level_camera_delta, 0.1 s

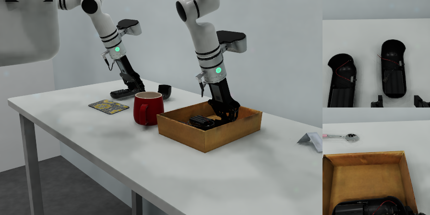R 177 313 910, 31 91 27, 64 1 -77, 16. L -86 302 1219, 37 88 29, 62 0 -79, 62. Camera 362, 0 29 96, 100 0 0

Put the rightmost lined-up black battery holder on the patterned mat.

R500499500500500500499 L500500500500500500501
